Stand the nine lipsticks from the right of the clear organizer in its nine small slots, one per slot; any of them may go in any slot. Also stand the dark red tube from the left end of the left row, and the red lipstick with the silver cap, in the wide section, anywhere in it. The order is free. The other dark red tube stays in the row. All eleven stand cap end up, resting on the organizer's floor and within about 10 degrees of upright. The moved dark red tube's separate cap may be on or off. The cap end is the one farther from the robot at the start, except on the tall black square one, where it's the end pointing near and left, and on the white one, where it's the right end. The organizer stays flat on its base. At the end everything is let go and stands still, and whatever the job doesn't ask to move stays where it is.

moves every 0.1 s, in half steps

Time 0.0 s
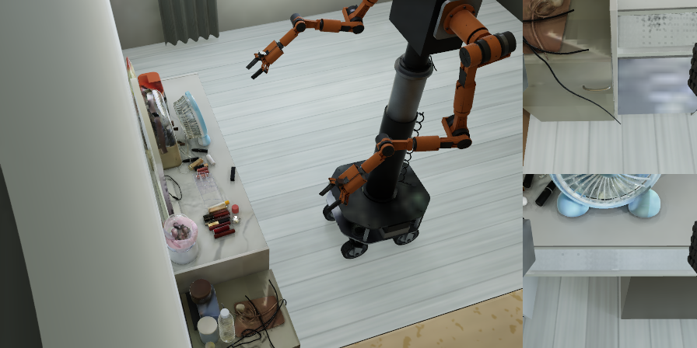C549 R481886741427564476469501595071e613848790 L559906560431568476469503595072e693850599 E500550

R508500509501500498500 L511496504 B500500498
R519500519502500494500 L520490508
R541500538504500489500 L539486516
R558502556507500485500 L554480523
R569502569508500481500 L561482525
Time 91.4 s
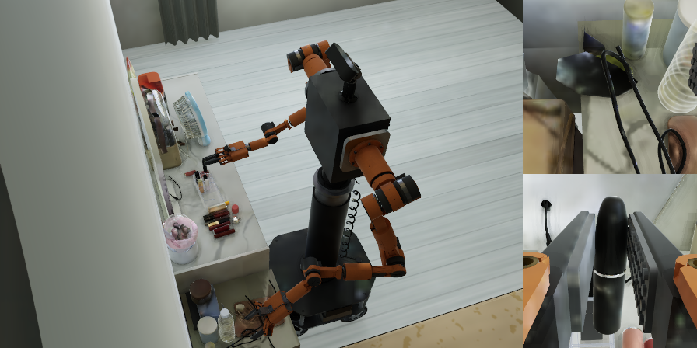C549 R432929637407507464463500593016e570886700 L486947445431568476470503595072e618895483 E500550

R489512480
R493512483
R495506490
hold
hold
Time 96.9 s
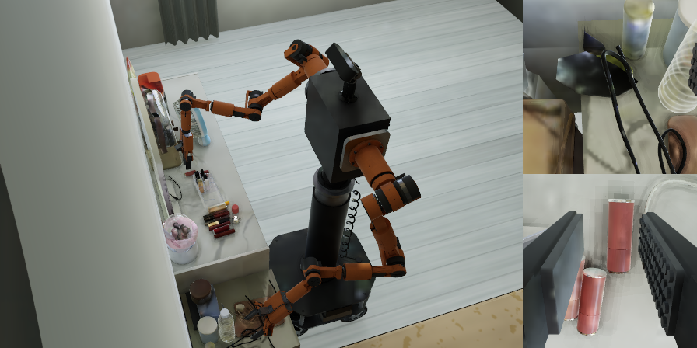C549 R410945644493599485458511590028e490881669 L486947445431568476470503595072e618895483 E500550

R494546492
R496534501
R492518512
R493508508
hold
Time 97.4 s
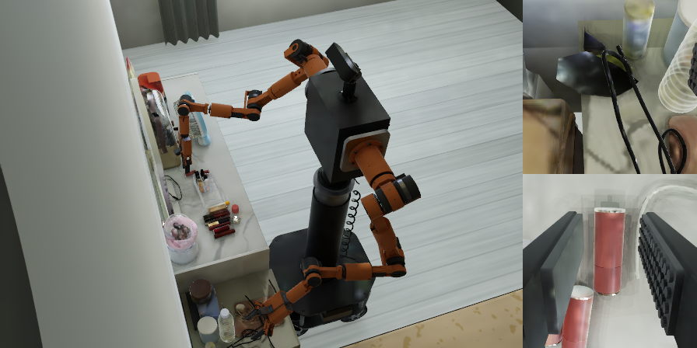C549 R409951645494599485458511590028e489880669 L486947445431568476470503595072e618895483 E500550

hold
hold
R496508493500504500500
R494514486500508500500
R497526489
R500534494
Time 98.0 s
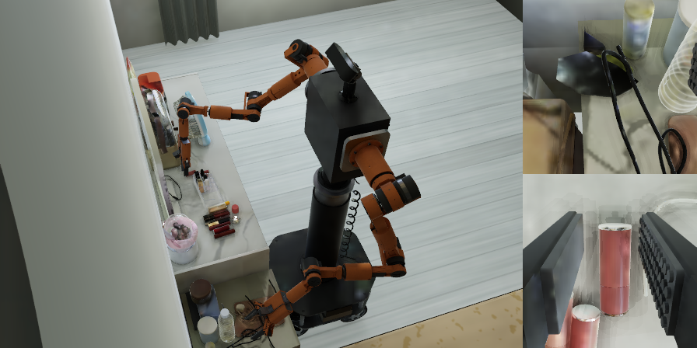C549 R407955643493599485461511591028e489880667 L486947445431568476470503595072e618895483 E500550

R499530496
R497522497
R498510499500502500482
R500502500500502500482
R501502498500500500487
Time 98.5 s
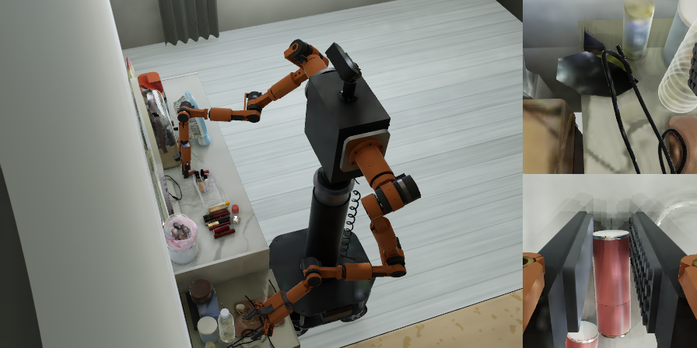C549 R407959642493599485461511592018e489880667 L486947445431568476470503595072e618895483 E500550

R500502500500500500493
R500500500500500500493
R500500500500500500493
R500484506
R501468511
R509452513501502504490
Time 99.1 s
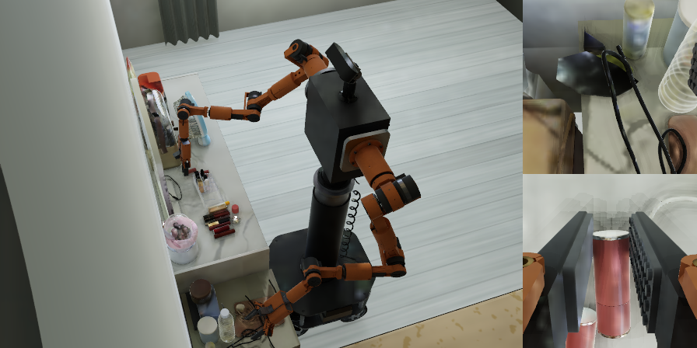C549 R407953643492599485461510592018e492882668 L486947445431568476470503595072e618895483 E500550

R519440512500502508490
R536456507497506522490
R545474503496512532490
R561480506494514540490
R569478513492516546490
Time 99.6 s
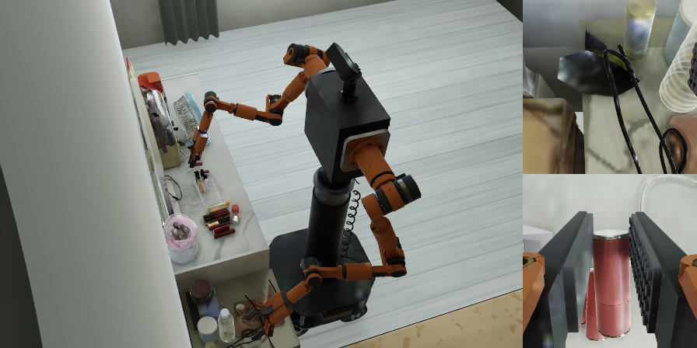C549 R417942645462591484469504595018e519892674 L486947444431568475469503595072e619895483 E500550

R574480510492516548490
R575482507493514550490
R571486493491510550490
R572490478488506551490
R566494470488502551490
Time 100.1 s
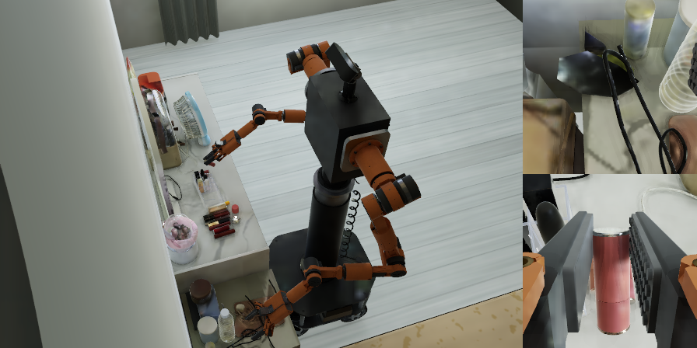C549 R434936644422560482478500598018e571891680 L486947444431568476469503595072e619895483 E500550

R561496465488500551490
R555492458486498552490
R553494456487496550490
R532498458487490550490
R511500457487484548490
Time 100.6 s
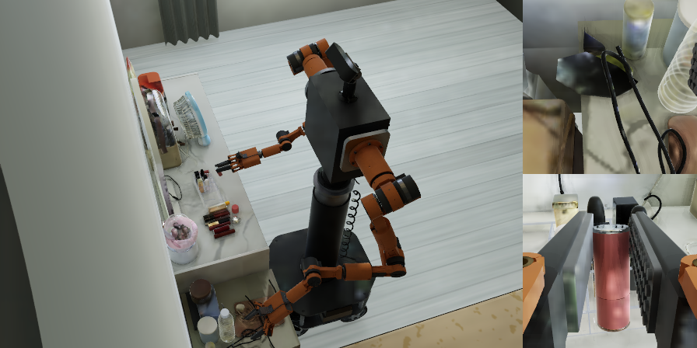C549 R446935632405514473473501596018e584885687 L486947445431568476470503595072e618895483 E500550

R499506462490482541490
R490502465488482538490
R488508469492488525490
R488510471498494512490
R489510480
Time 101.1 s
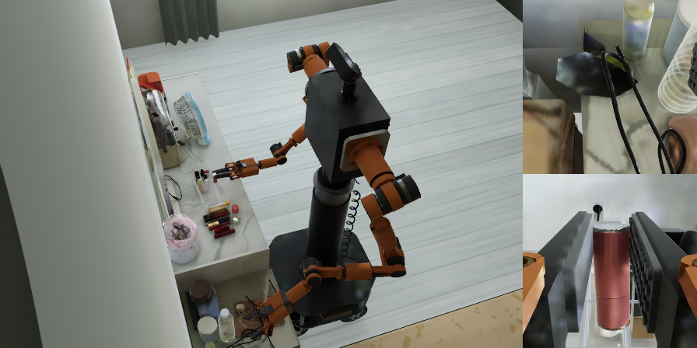C549 R444937624408489462462499593018e568892687 L486947445431568476470503595072e618895483 E500550

R491510489
R494506494
hold
hold
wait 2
R498502501496500499490
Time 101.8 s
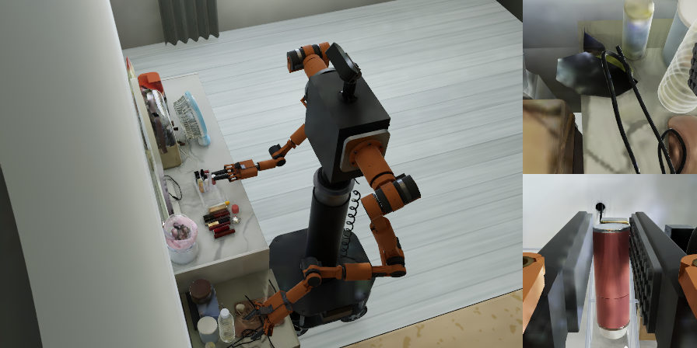C549 R443938623408489462462500593018e566893685 L486947445431568476470503595072e618895483 E500550

R493504502495500496490
R491504503495500496490
R491506503494500498490
R496508501
R501510498
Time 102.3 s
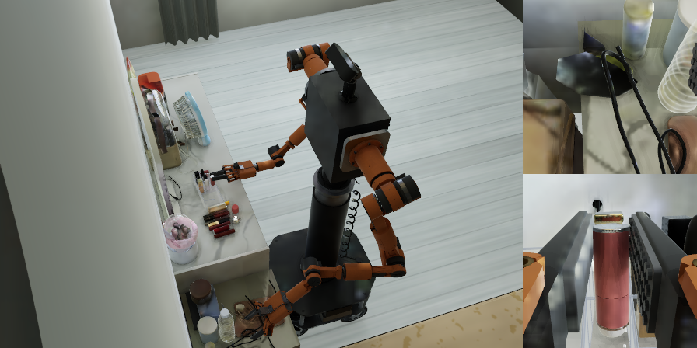C549 R441939624408489463462504592018e564893685 L486947445431568476470503595072e618895483 E500550

R501510496
R500510494
R501506496
R500506500
R500510500
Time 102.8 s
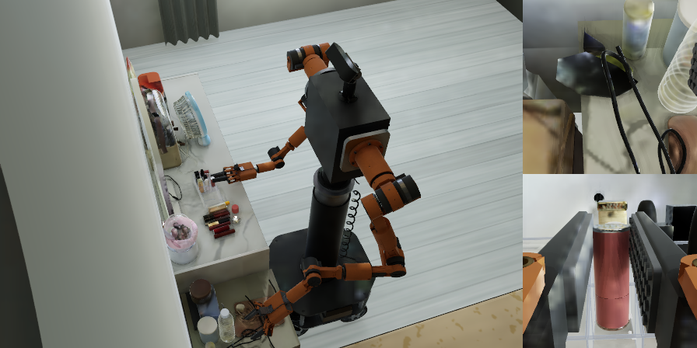C549 R442941623408489463462504592017e563894683 L486947445431568476470503595072e618895483 E500550

R500512500
R500510500
R498506499
hold
hold
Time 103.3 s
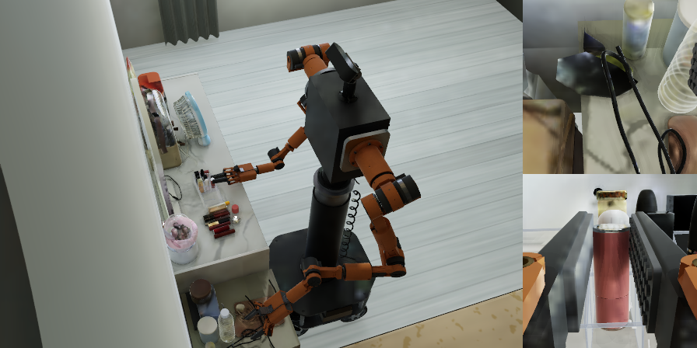C549 R441943623408489463462504592017e561894682 L486947445431568476470503595072e618895483 E500550

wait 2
R503508497
R504516495
R501518496
R498516499
R500510500500498500514
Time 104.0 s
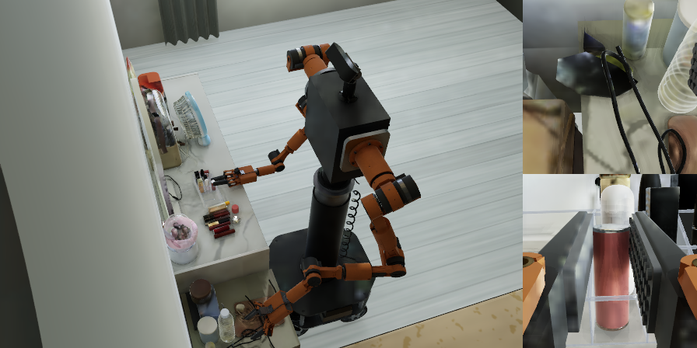C549 R442947622408489463462504592018e559895680 L486947445431568476470503595072e618895483 E500550

R501502498500498500508
R501500498500500500505
hold
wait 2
R509492511
R518484522
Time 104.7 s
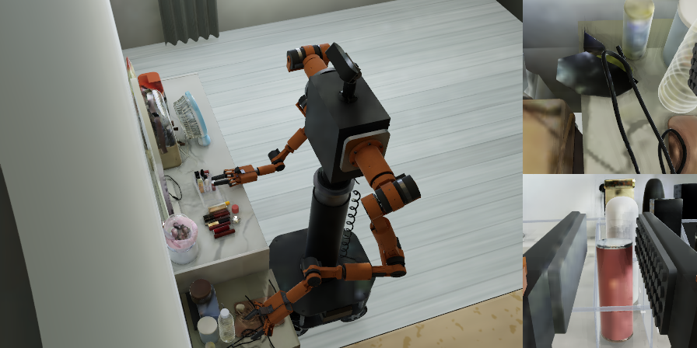C549 R443945623408488462461505592024e562894682 L486947445431568476470503595072e618895483 E500550

R521478527505504491500
R517476526509508484500
R515468534513514472500
R511462539518518462500
R499474544518514455500
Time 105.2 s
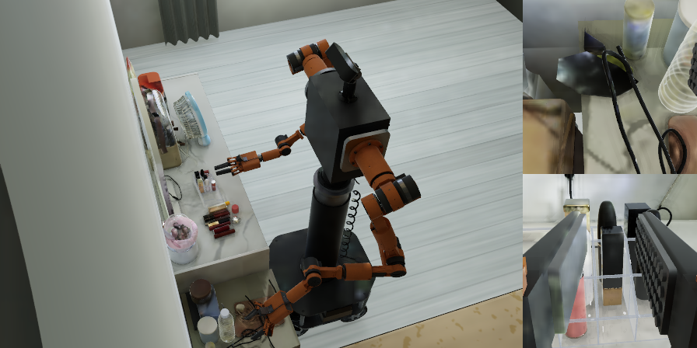C549 R446936632405515472472501596024e581886688 L486947445431568476470503595072e618895483 E500550

R486486546515512452500
R468500549514508448500
R452506546512504447500
R451516552511502445500
R451508546509502444500
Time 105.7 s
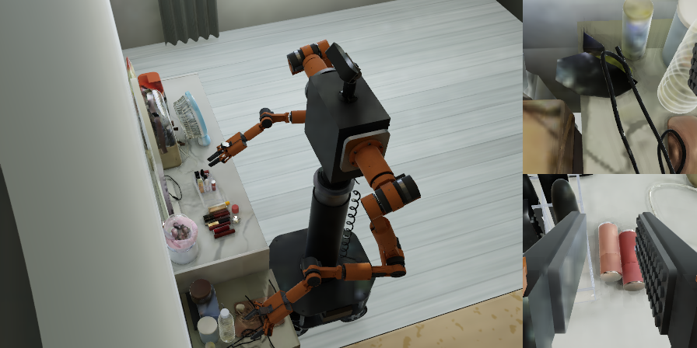C549 R436938645425563482478501597024e573890679 L485947445431568476470503595072e618895483 E500550

R458504533507496442530
R465500525503492440530
R474498515498488439521
R483496507494486438506
R488496507493484439500
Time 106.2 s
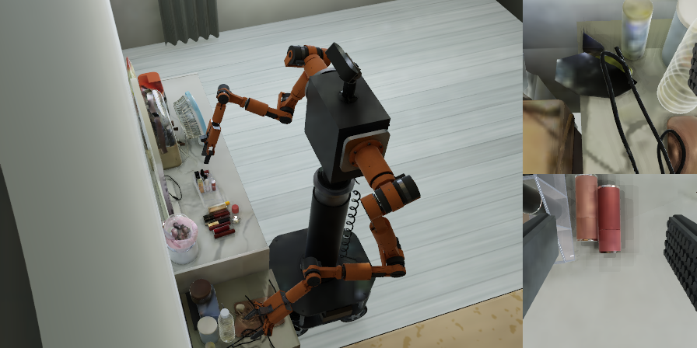C549 R431939650476594476473517595052e523893679 L485947445431568476470503595072e618895483 E500550

R489496507493484441500
R488504507495490455500
R489508503495492467500
R497530495497496482500
R502544488
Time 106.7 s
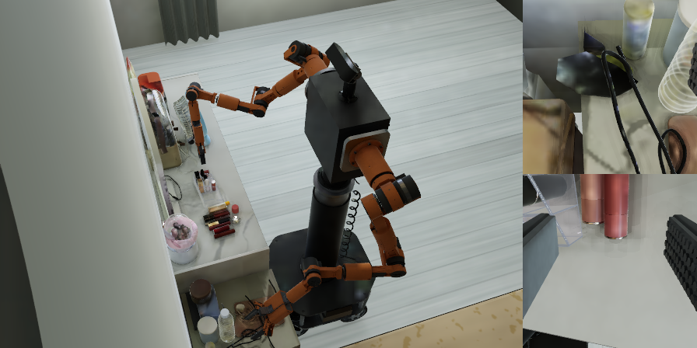C549 R429943650508596472472530591052e496883678 L486947445431568476470503595072e618895483 E500550

R504536495
R500524508
R498512508
hold
hold
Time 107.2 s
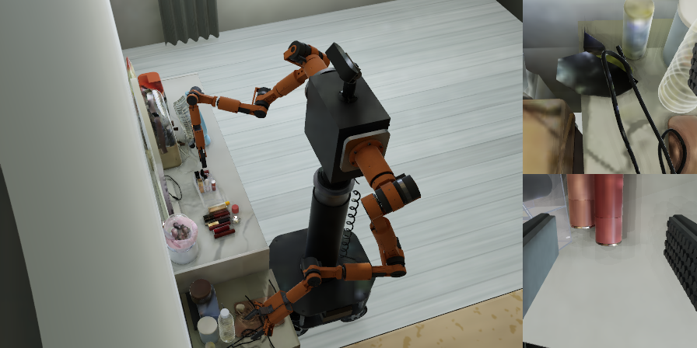C549 R429948650509595472472530591052e497884678 L486947445431568476470503595072e618895483 E500550

hold
R510502495500500500478
R521506492500498500478
R536514498500500500484
R549520505
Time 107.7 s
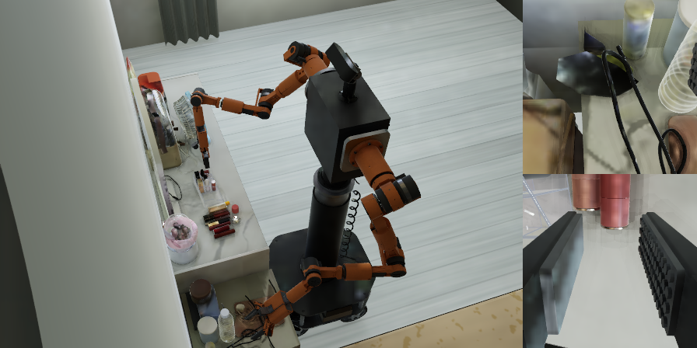C549 R434950650508596472472529591028e502886678 L486947445431568476470503595072e618895483 E500550

R540518506
R528512504
R515520498
R506532495
R504532495
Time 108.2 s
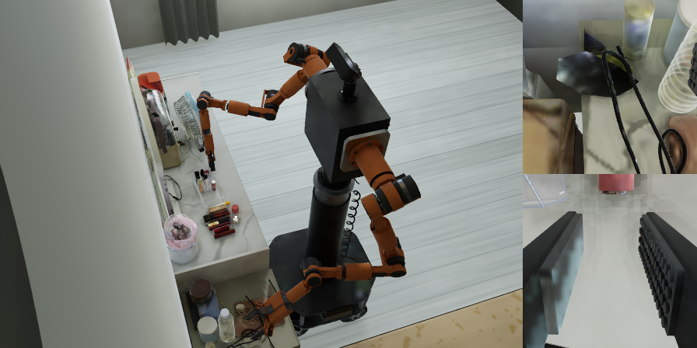C549 R439955650508596472472530591028e508889679 L486947445431568476470503595072e618895483 E500550

R504528493
R502516494
R501504498
R485500495
R469498491
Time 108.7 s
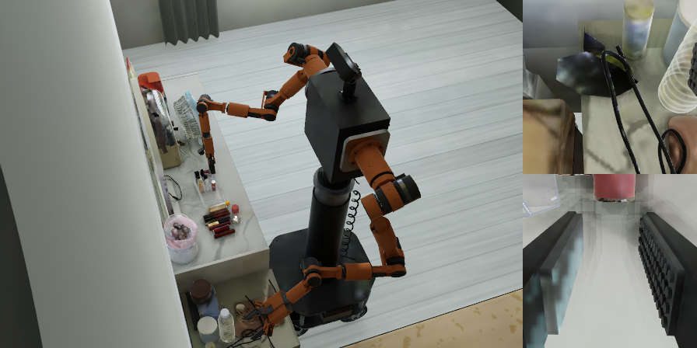C549 R438958649509596472473530592028e506889678 L486947445431568476470503595072e618895483 E500550

R454498486
R448500484
R447498482
R447498482
R454498486
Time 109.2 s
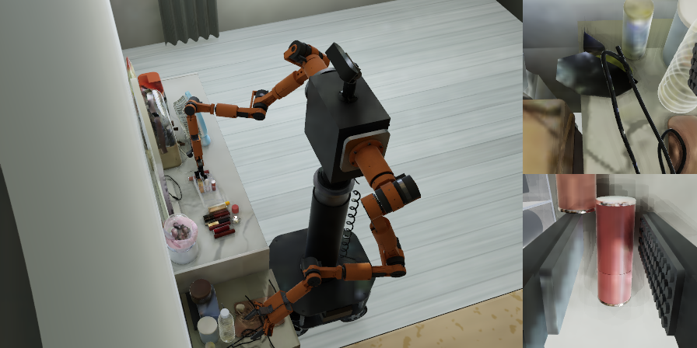C549 R425958645509596472473530591028e495883674 L485947445431568476470503595072e618895483 E500550

R462498488
R481500494
R497500497
hold
hold
R506502500
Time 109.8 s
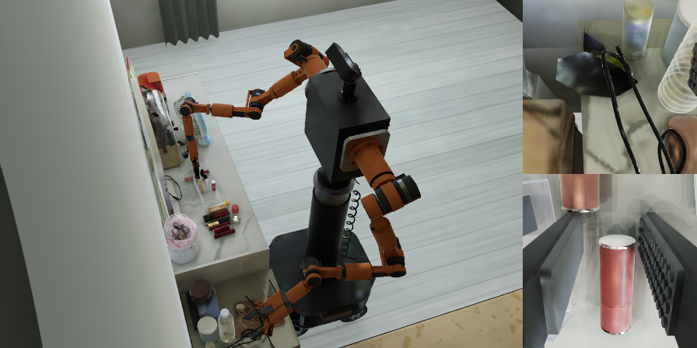C549 R421958643508596472472530591028e491881672 L485947445431568476470503595072e618895483 E500550

R513502500
R508502500501500498482
R502502501501500498482
R502500501500500500487
R500500500500500500492
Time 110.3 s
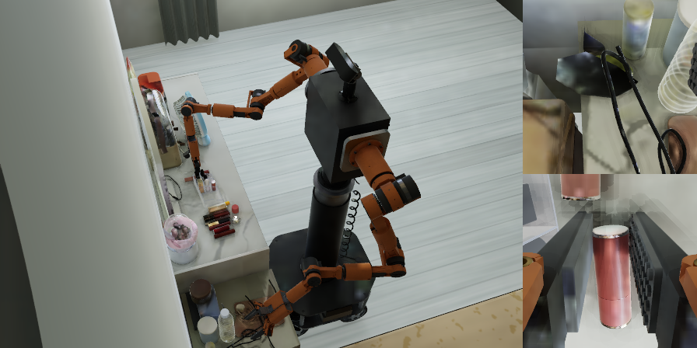C549 R423958644509596472472529591018e492882672 L485947445431568476470503595072e618895483 E500550

R500502500500500500492
R500500500500500500492
R497486510
R490470520
R490454526501500504490
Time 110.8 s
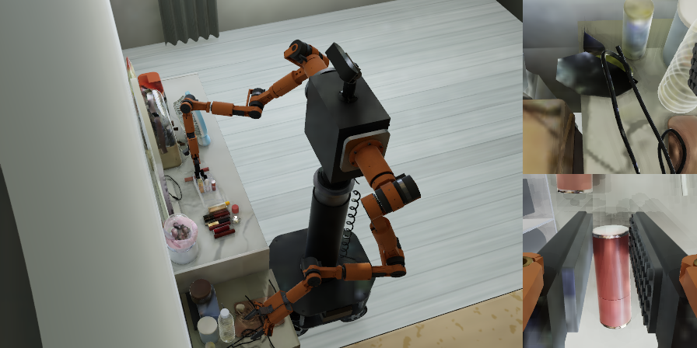C549 R422954646509596472472529591018e493882674 L485947445431568476470503595072e618895483 E500550

R495444530500502506490
R504460516502506520490
R513478500505510531490
R526482496507514544490
R529480501508516555490
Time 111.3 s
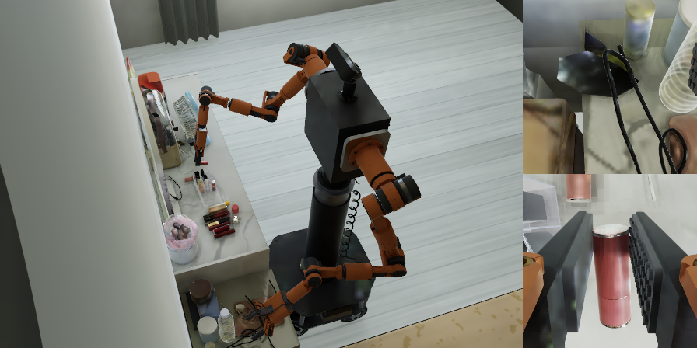C549 R423943648477595477474517595018e514890677 L486947444431568476469503595072e619895483 E500550

R534480498508516557490
R537480495508518557490
R543480490503514557490
R547484489501510559490
R549488484497508558490
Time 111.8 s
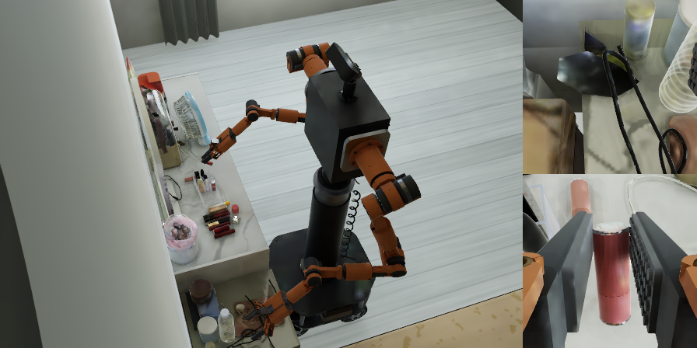C549 R431937647427567487483501599018e564893678 L486947444431568476469503595072e619895483 E500550

R555494479493502556490
R553492479491498556490
R552492481491498556490
R536494471490490551490
R520498462490482545490
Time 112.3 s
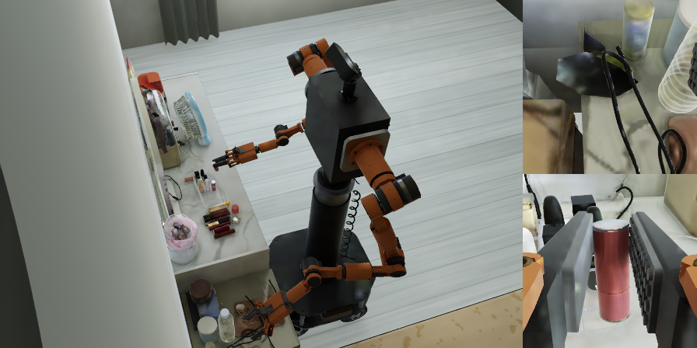C549 R443935639405521478478501598018e586884686 L486947445431568476470503595072e618895483 E500550

R500502465491476535490
R492510464494470527490
R490510472497480518490
R487510479499492510490
R491512483
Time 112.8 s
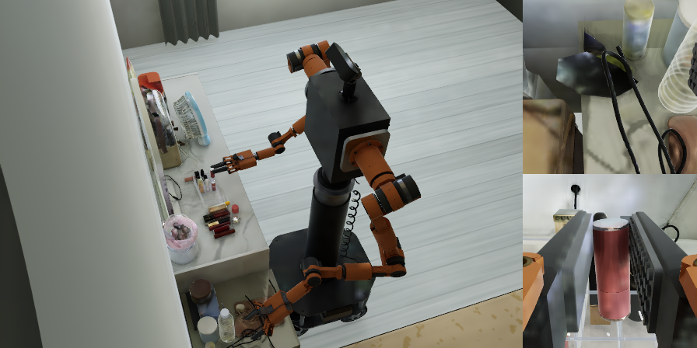C549 R441937632407502462462499593018e572888694 L486947445431568476470503595072e618896483 E500550

R491510483
R495504490
R499502498
hold
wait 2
R496502501497500497490
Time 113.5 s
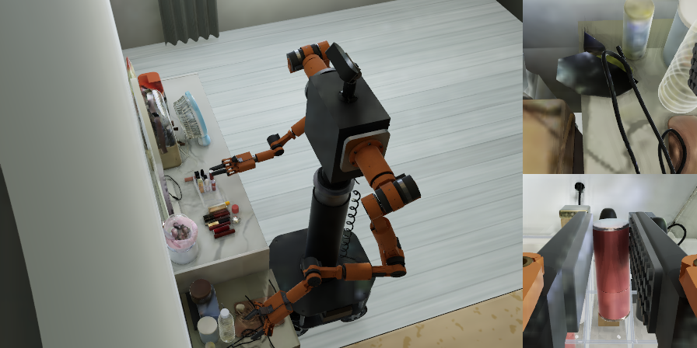C549 R440938630407502462462500593018e570889692 L486947445431568476470503595072e618896483 E500550

R494506500491500495490
R492508500490500497490
R492506500494500498490
R496506499
R501508498
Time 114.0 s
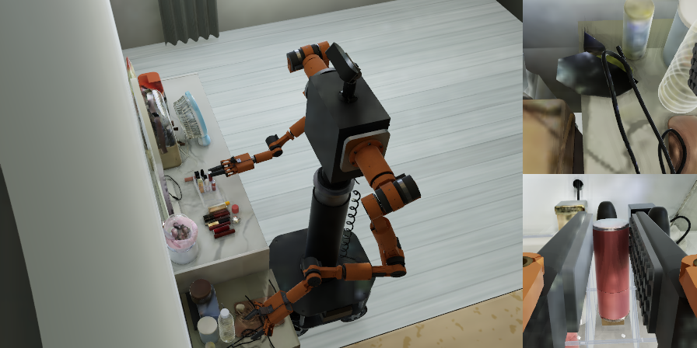C549 R439940630408502462462506592018e568890692 L486947445431568476470503595072e618896483 E500550

R501510496
R501510496
R501508496
R501508498
R500510500
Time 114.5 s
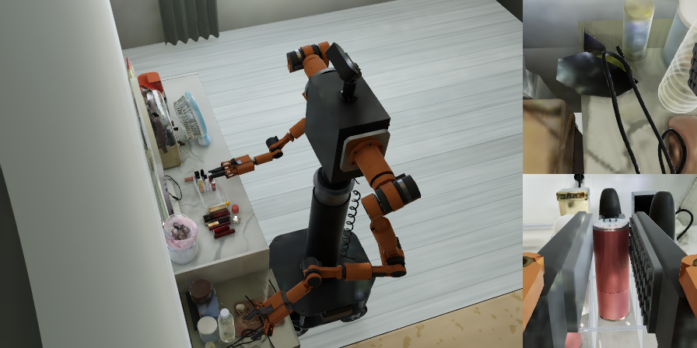C549 R439942629407502462462506592018e567891691 L486947445431568476470503595072e618896483 E500550

R500510500
R500510500
R500506500
hold
hold
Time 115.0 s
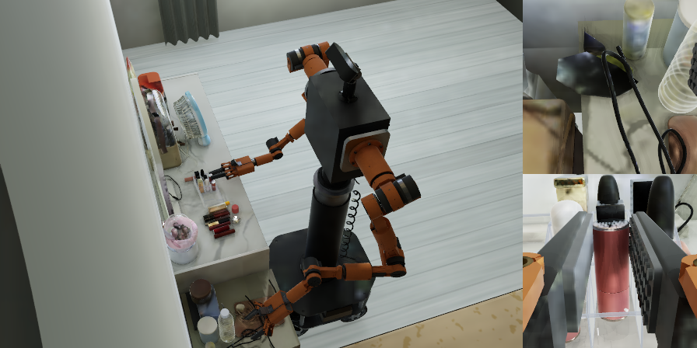C549 R439944629407502462462506592018e566891690 L486947445431568476470503595072e618896483 E500550

hold
R498508499
R498516499
R500516500
R500516500
R500510500498500499514
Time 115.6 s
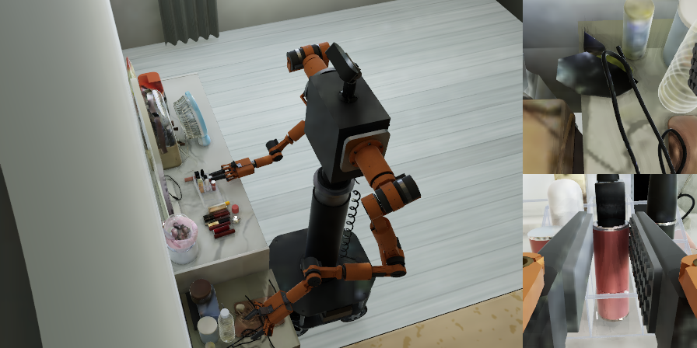C549 R439947629408502462462506592018e565892689 L486947445431568476470503595072e618896483 E500550

R500502500498500499505
hold
hold
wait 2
R509492511
R521484521
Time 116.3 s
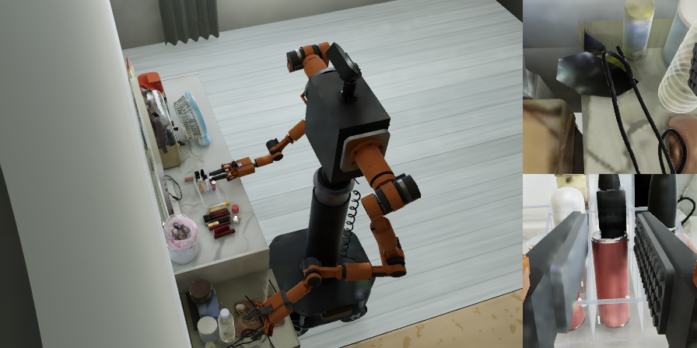C549 R440945630408501462462507592023e567891690 L486947445431568476470503595072e618896483 E500550

R522476524504506495500
R518472522507510490500
R515464534512518483500
R509458547516526476500
R495464542514522469500
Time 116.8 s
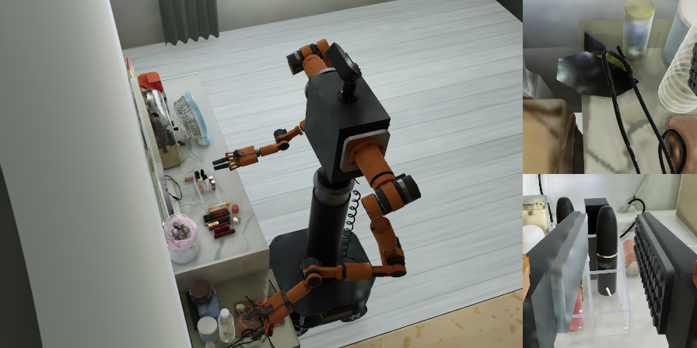C549 R443936639405520477477501597023e582885688 L486947445431568476469503595072e618895483 E500550

R483484541512516460500
R465492537510508453500
R455502536508504446500
R450506533511502445500
R445504529511502445500
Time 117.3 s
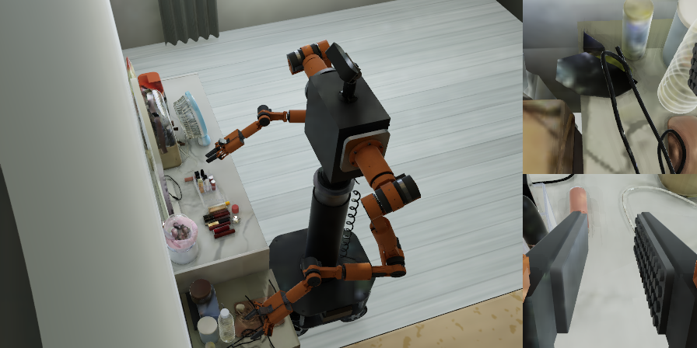C549 R433937649425565487483500599023e570891677 L485947445431568476470503595072e618895483 E500550

R441506507511498445507
R436508489512494447507
R439514473513488450506
R433508461513486452500
R439510454511488451500
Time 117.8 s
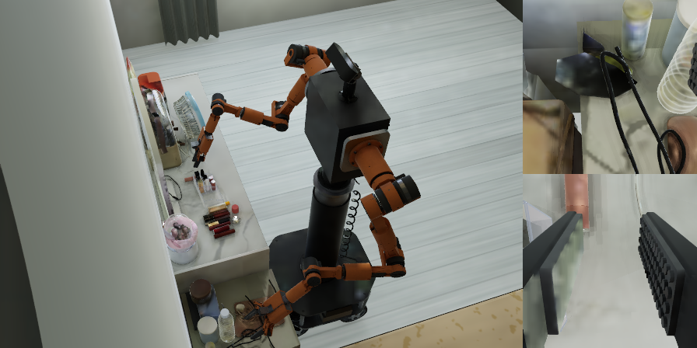C549 R418941644467594492475499597028e517893666 L485947445431568476470503595072e618895483 E500550

R436506449510488453500
R448512457509488463500
R455510468508490473500
R478528476505496485500
R489540480
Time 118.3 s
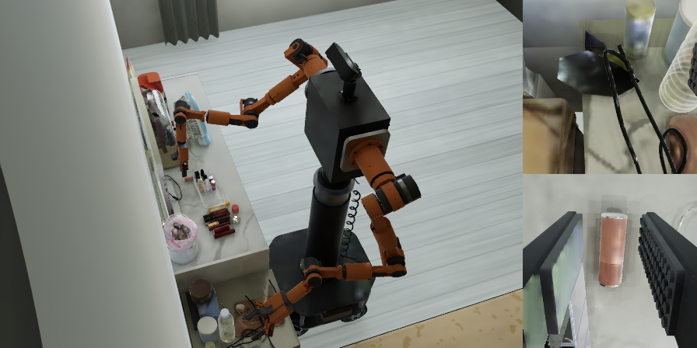C549 R407947634493600497467500594028e487878655 L486947444431568475469503595072e619895483 E500550

R501540490
R503530497
R502516501
R502504501
hold
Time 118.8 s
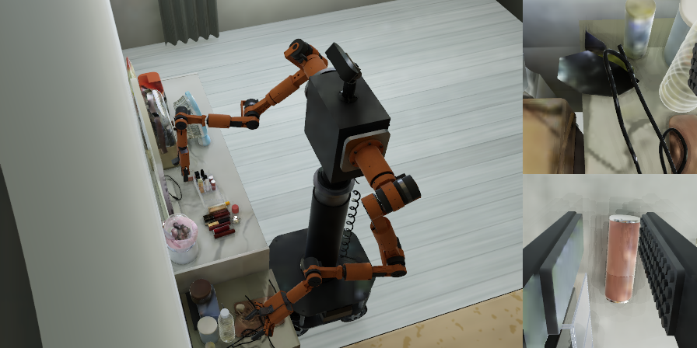C549 R408952633494600497467500594028e488879654 L486947444431568475469503595072e619895483 E500550

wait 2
R497502510499506504500
R492504520498514508500
R494520513498512508500
R500534500499506504500
R499532497
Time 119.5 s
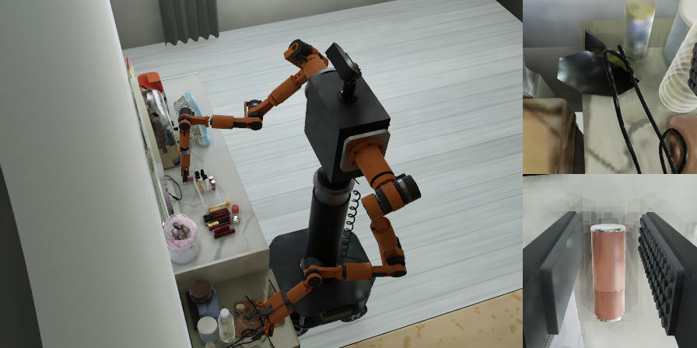C549 R407956635489599497474500597028e491882656 L486947444431568476469503595072e619895483 E500550

R494524498
R496514499500500500482
R498502499500500500482
R500500500500500500487
R500500500500500500493
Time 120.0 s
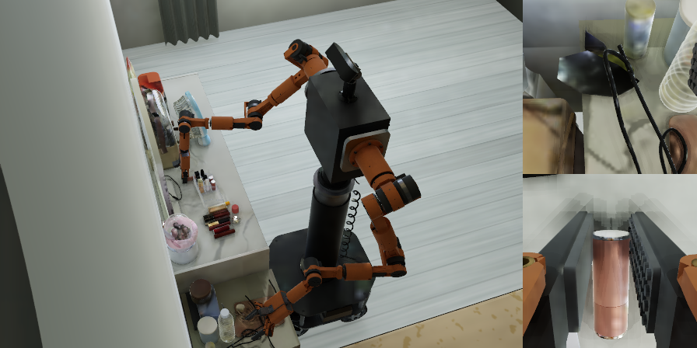C549 R407959635489599497474500597017e491882656 L486947444431568476469503595072e619895483 E500550

R500500500500500500493
R500502500500500500493
R501488511
R502474520
R506456529499502504490
R509440532498502508490
R526454525496504520490
